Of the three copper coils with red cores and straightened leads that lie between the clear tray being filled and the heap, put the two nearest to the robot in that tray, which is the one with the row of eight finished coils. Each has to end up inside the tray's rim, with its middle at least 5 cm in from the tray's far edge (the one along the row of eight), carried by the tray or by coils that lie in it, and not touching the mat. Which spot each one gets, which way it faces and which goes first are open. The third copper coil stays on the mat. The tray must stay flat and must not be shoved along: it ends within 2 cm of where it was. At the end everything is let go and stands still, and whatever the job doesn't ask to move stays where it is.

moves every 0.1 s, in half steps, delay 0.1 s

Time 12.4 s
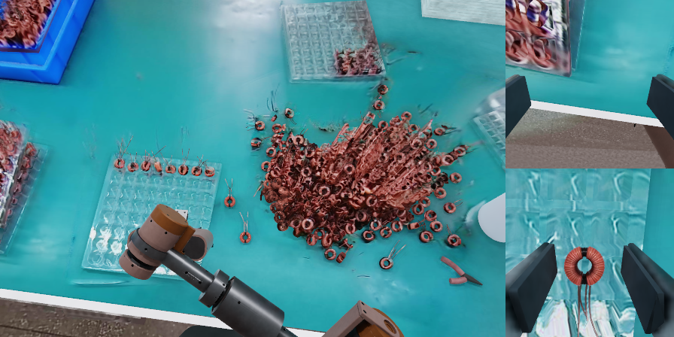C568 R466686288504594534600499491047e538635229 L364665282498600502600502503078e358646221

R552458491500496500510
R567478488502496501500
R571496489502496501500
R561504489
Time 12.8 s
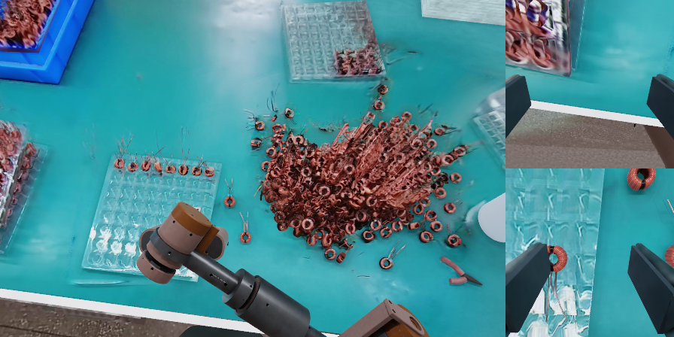C568 R477681287502594535600500494053e546637229 L364665282498600502600502503078e358646221

R559506489500496500500
R557506491
R550504490500498500500e554510498
R529502496e534502503
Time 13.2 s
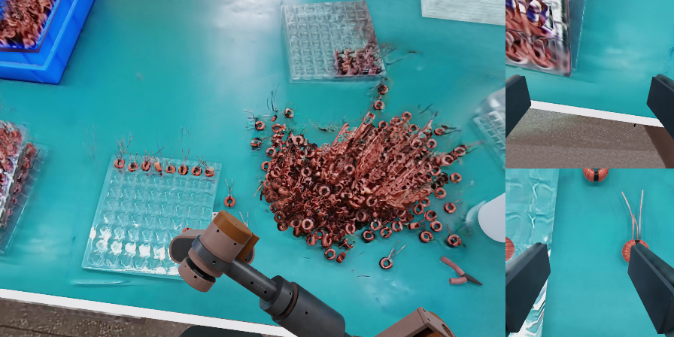C568 R489682285501594535600500496053e557641228 L364665282498600502600502503078e358646221

R524504496
R525504495500498500500
R525502495
R521502497
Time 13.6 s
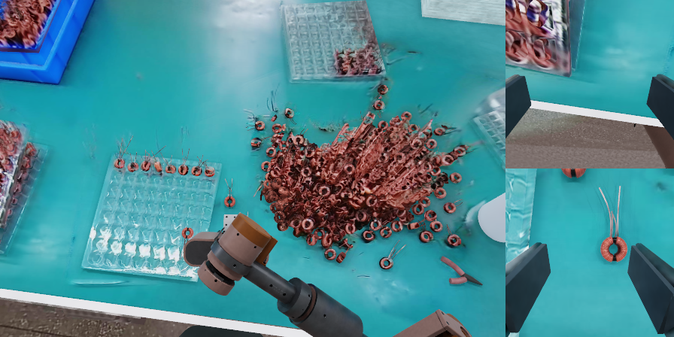C568 R493683284501594535600500497053e562642228 L364665282498600502600502503078e358646221

R513502497
R511502496500498500500
R513502497
R515502497
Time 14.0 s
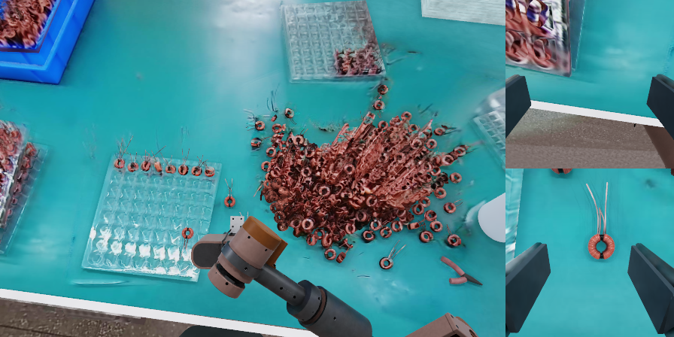C568 R496683284501594535600500498053e565642227 L364665282498600502600502503078e358646221

R514502496
R510500498
R506500500
hold
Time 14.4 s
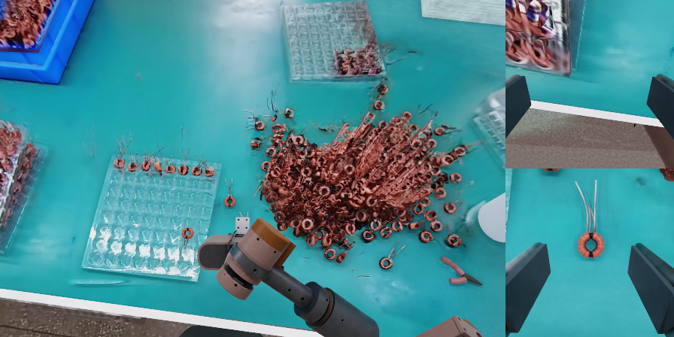C568 R498683283501594535600500498053e567643226 L364665282498600502600502503078e358646221

hold
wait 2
R499518502500498500500
R500534506
R502526504
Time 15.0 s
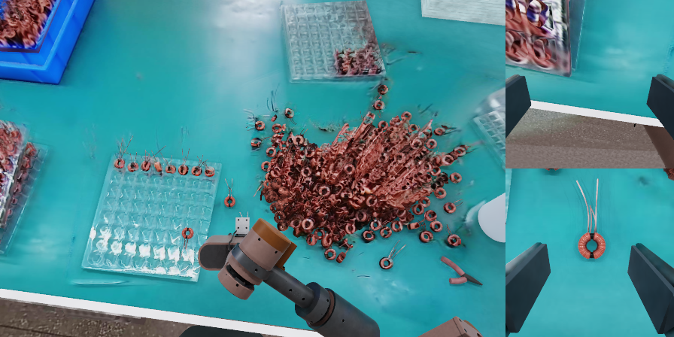C568 R497687283500594535600500499053e568644226 L364665282498600502600502503078e358646221

R502522504498498499500
R500524506
R500522506
R500518506
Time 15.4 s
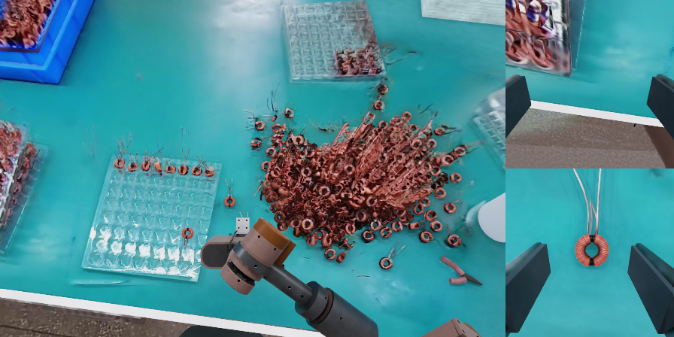C568 R497691285500594534600500500053e568644225 L364665282498600502600502503078e358646221

R500512503
R500510503
R500512503
R502514504
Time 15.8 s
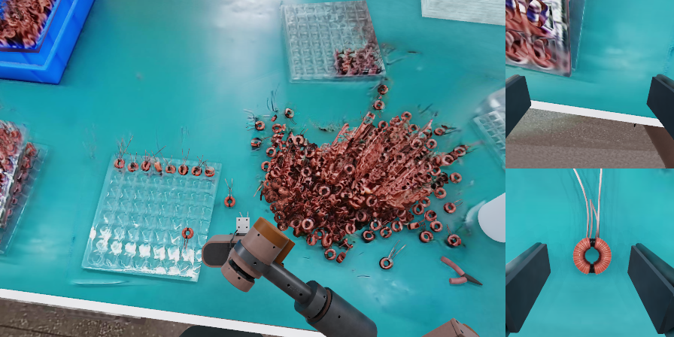C568 R497693285500594534600500500053e568645224 L364665282498600502600502503078e358646221

R500514506
R500510503
R500504500500500500466
R500500500500500500466
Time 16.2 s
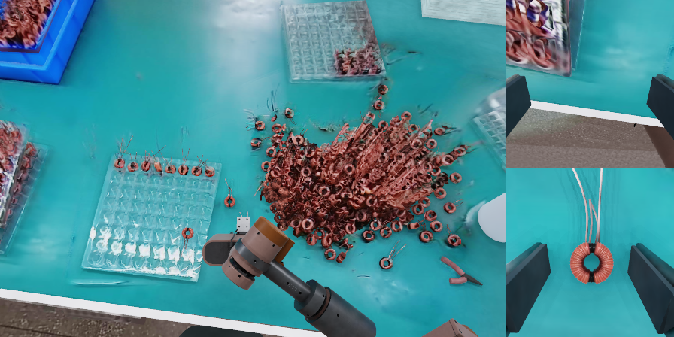C568 R497695286500594534600500500034e568645224 L364665282498600502600502503078e358646221

R500500500500500500485
R500500500500500500495
R500500500500500500495
R500500500500500500495
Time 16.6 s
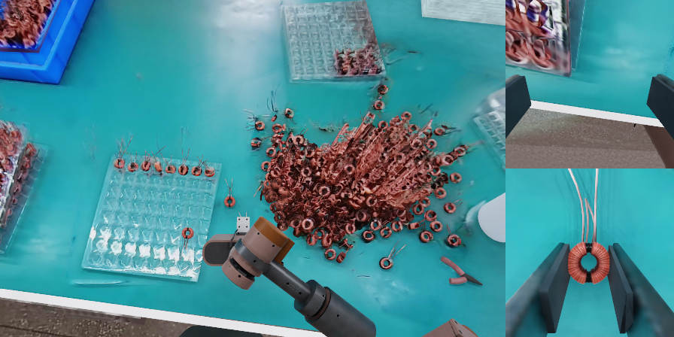C568 R498695286500594534600500500024e568644225 L364665282498600502600502503078e358646221

R500500500500500500505
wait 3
R500478500
R499456502
R474446507499494502500
R451440519500490500500
R435460521502488501500
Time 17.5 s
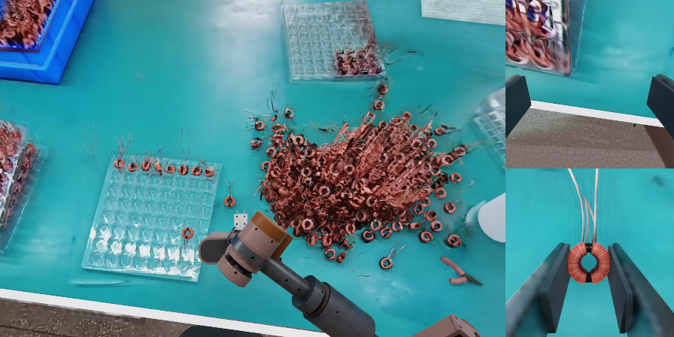C568 R493686287500594534600499503024e564642228 L364665282498600502600502503078e358646221

R431482523502488501500
R435490521500490500500
R435498518498490499500
R432498522500488500500
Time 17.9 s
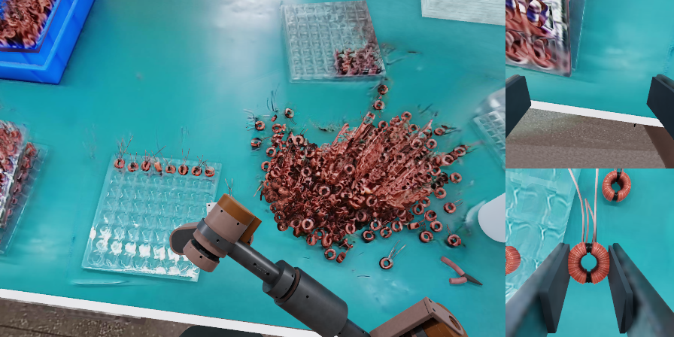C568 R478683293496594534599500513024e552636233 L364665282498600502600502503078e358646221

R435498518500490500500
R436504520500490500500
R436506520500490500500
R445506516499492502500e449484496
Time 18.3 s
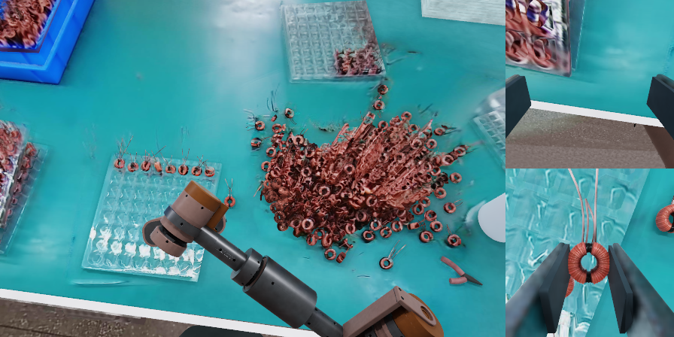C568 R465684297493594533598500521024e542631234 L364665282498600502600502503078e358646221

R467504509e468494494
R476512504500496500500
R479518506
R482520506
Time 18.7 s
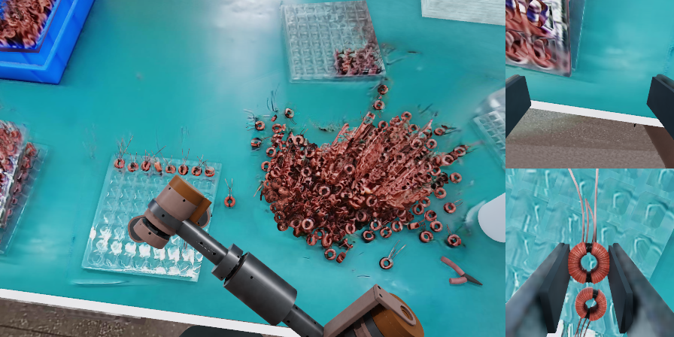C568 R460686298492594533597500523024e537630234 L364665282498600502600502503078e358646221

R483514504500498500500
R490508502
R496510502
R499512502
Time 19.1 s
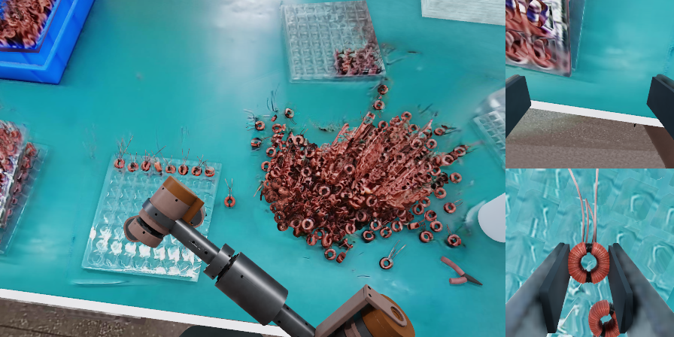C568 R458689299492594533597500524024e535629233 L364665282498600502600502503078e358646221

R500514500
R500514500
R498514499
R498508499
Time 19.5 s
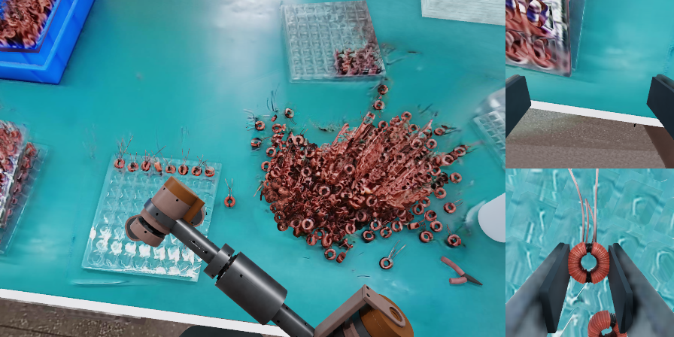C568 R458691299492594533597500524024e534629233 L364665282498600502600502503078e358646221

hold
hold
hold
R500500500500498500520
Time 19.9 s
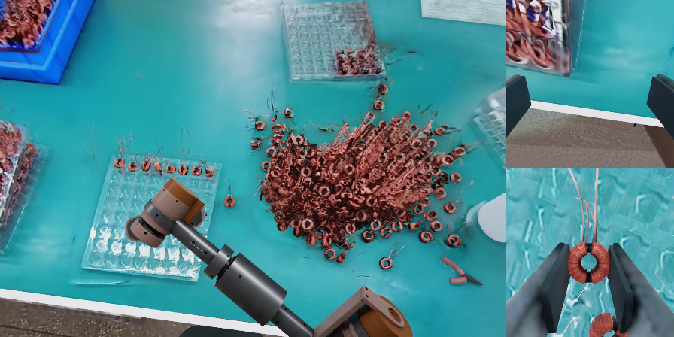C568 R457691299492594533597500524031e534629233 L364665282498600502600502503078e358646221

R502500501500498500520
R500500500500500500506
hold
hold
